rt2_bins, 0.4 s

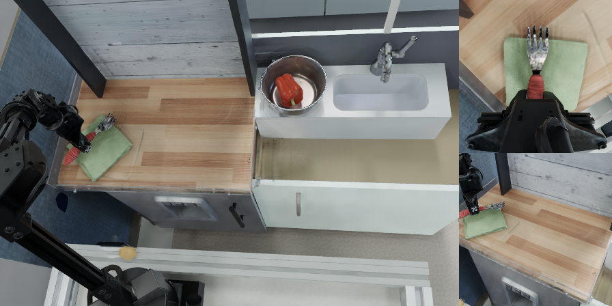R 279 180 44, -1 0 -100, -61 -79 1, 21. Camera -8 -248 704, 37 18 -91, 7 -98 -17

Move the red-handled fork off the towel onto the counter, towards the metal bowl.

0 128 128 127 128 128 128 255
